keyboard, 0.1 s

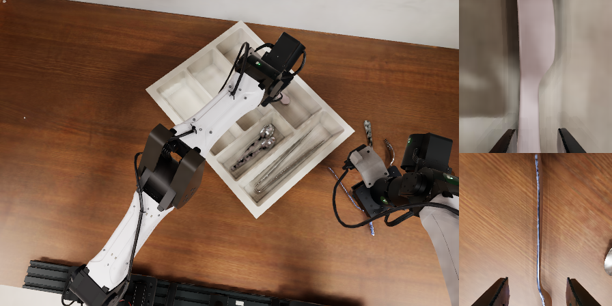R 299 666 95, -9 98 16, 85 -1 52, 34. L 119 713 388, 23 88 42, 68 -46 58, 25. Camera 747, 0 96 27, 100 0 0

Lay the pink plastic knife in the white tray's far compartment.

R> d1 f8 s1 L> a3 r8 s3 z5
